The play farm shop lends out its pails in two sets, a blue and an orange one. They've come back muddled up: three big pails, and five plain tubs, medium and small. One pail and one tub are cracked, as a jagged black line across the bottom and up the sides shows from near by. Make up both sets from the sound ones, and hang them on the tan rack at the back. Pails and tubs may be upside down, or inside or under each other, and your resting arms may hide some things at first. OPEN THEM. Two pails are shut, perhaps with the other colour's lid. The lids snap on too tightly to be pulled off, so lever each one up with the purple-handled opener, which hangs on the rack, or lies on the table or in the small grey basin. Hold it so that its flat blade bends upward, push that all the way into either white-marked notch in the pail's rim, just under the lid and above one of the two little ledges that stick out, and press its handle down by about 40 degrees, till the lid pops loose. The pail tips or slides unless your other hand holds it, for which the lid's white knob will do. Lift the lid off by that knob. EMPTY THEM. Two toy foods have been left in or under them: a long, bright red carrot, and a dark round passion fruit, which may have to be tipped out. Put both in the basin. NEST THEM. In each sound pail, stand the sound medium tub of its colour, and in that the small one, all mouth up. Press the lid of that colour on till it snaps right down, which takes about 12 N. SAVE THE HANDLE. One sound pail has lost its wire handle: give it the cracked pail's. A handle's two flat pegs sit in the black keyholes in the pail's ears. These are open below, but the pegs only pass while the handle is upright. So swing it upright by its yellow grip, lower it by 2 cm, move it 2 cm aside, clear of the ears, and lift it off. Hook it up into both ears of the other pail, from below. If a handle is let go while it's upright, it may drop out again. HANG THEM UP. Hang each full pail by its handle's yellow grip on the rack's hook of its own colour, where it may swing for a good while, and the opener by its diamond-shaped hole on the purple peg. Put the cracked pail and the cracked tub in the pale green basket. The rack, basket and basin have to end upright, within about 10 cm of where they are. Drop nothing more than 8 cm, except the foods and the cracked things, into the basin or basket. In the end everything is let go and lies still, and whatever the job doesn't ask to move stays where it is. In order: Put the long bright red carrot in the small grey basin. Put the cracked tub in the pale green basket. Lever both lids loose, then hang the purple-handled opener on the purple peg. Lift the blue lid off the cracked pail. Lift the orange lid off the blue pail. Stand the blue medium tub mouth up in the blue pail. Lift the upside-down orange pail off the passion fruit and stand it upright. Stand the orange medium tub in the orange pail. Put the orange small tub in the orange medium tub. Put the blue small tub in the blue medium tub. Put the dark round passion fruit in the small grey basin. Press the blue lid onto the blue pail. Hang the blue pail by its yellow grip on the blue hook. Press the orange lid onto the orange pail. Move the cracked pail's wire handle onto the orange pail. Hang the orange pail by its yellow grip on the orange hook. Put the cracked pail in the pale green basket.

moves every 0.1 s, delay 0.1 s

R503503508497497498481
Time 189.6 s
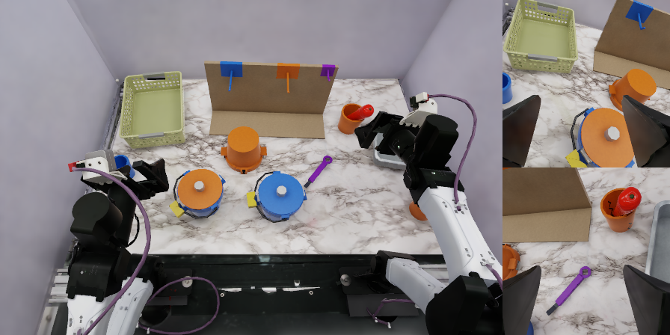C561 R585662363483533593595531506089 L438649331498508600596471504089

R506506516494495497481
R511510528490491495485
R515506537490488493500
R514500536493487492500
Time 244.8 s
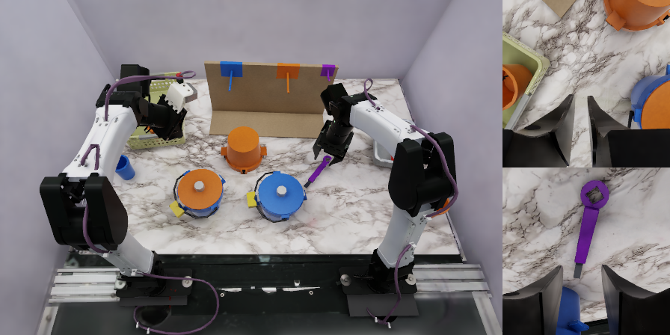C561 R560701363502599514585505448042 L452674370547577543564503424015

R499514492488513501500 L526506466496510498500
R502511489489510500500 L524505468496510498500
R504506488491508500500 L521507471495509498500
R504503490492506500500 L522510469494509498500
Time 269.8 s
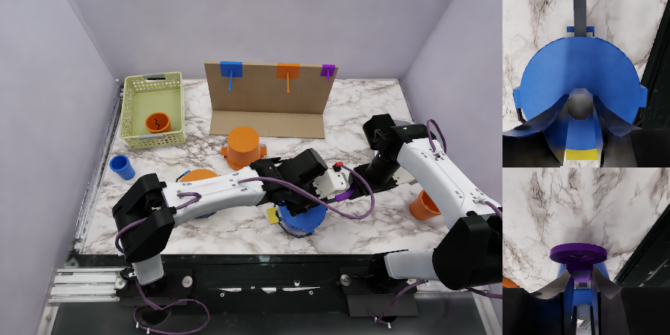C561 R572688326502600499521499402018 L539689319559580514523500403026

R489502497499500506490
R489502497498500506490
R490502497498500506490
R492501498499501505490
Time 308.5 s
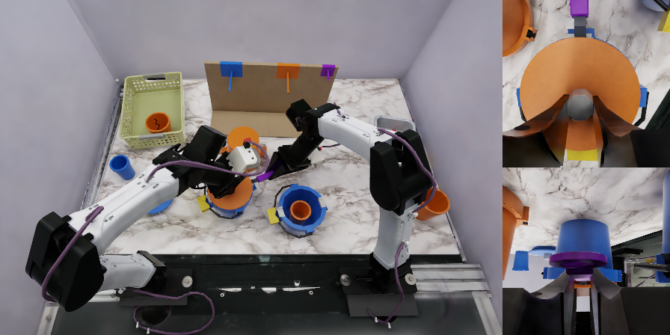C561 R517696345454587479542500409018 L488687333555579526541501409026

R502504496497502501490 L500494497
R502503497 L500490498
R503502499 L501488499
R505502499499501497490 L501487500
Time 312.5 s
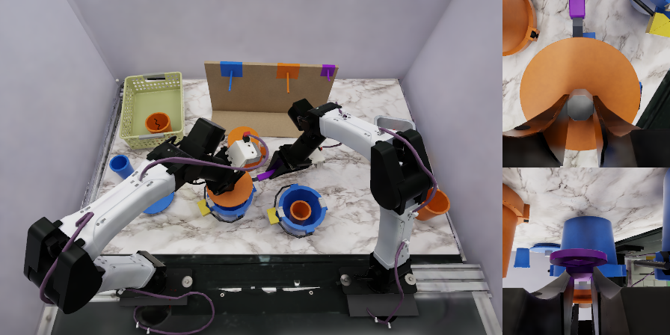C561 R518694347453586479541501409018 L488681333555579525542500409026

R522486514514492489490
R523488517517490486490
R526492520519489484490
R529492522520489483490
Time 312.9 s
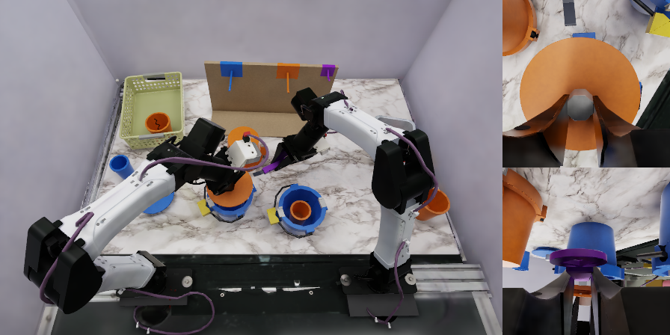C561 R523691353463592489549510414018 L488681333555579525542500409026

R530493524521489483490
R531493525521489483490
R531492527522489483490
R531489530523489483490
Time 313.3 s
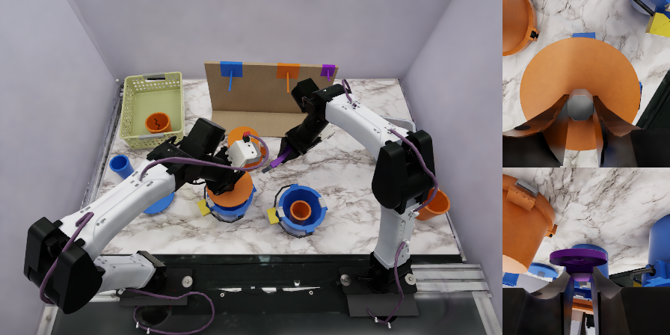C561 R529690359477597503561517422018 L488681333555579525542500409026

R531487533525488483490
R530484536527488484490
R530483538528488484490
R529482540528489484490
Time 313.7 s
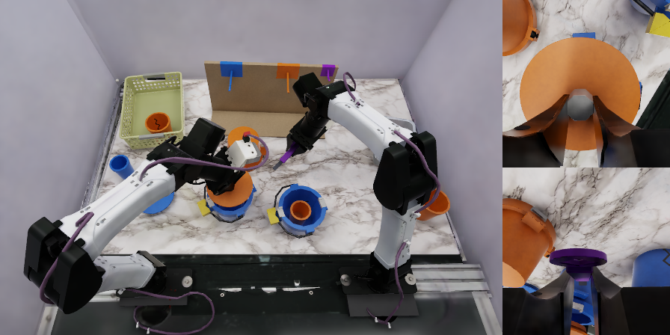C561 R535689366489597520573522435018 L488681333555579525542500409026

R530484539528489484490
R531487538527489483490
R532490537526489482490
R531489538527490482490
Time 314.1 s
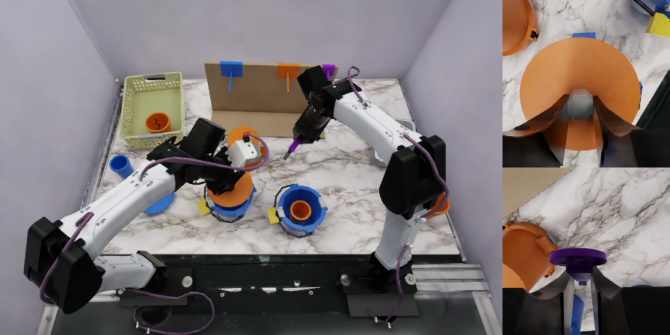C561 R542686375497592540583524450018 L488681333555579525542500409026

R530487540527490483490
R529485540528490483490
R529481542529490484490
R529480542530490484490
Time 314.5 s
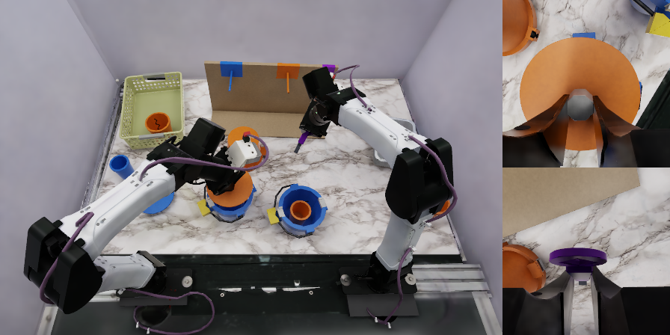C561 R547686382503584555591521464018 L488681333555579525542500409026

R528478542530490484490
R527476542531490484490
R525475542532490484490
R523474539531490485490
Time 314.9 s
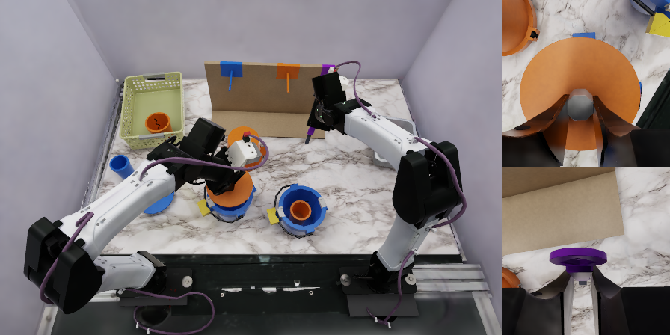C561 R555686391505568573598512482018 L488681333555579525542500409026

R518474532526493489490
R516471530526494490490
R514470527525494491490
R512474521522496493490
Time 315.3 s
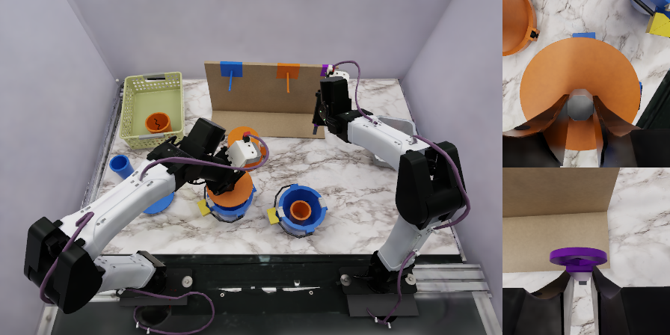C561 R559684397504556583600504492018 L488681333555579525542500409026

R510476519518497496490
R507476518515498498490
R505479517512499499490
R504484516510500500490
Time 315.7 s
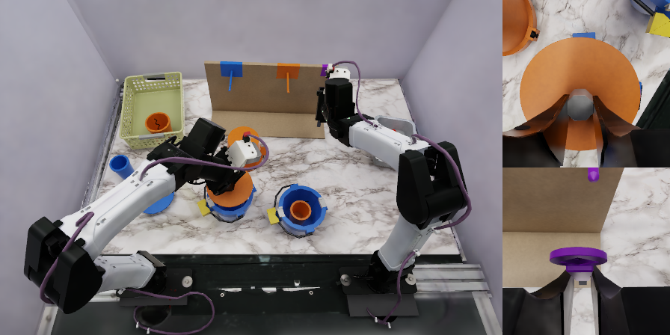C561 R561681402504546589600499497018 L488681333555579525542500409026

R503487516508500501490
R503489516507501502490
R503490516506501502490
R502491517506501502490
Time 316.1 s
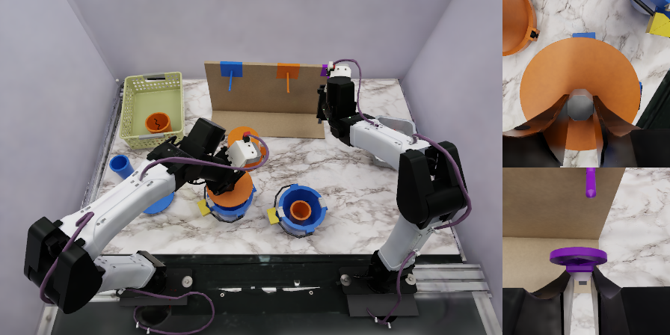C561 R561680403504544590600498497018 L488681333555579525542500409026

R501492514506501502490
R502493512505501502490
R502493511505501501490
R502492511506501501490
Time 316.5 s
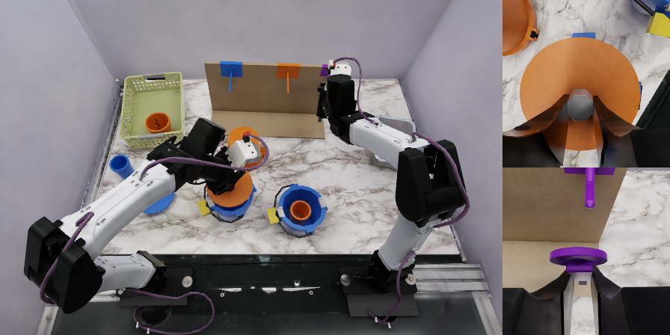C561 R561680404503544590600498497018 L488681333555579525542500409026

R502493511505501501490
R502494510505501502490
R501494507504501501490
R500494504503500501490
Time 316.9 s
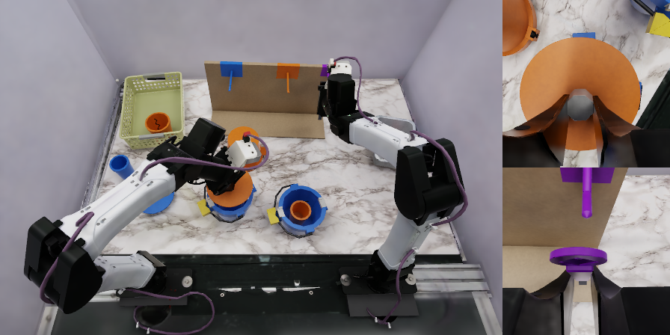C561 R562679407504541591600499496018 L488681333555579525542500409026

R499496502
R499498500
hold
hold
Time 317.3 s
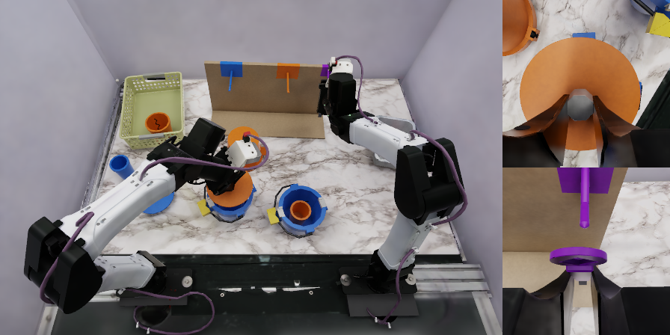C561 R562678407504539592600500496018 L488681333555579525542500409026

hold
R501501502
R502500504498500500490
R503501509497500500490
R504503512495500500490
R504510511494500499490
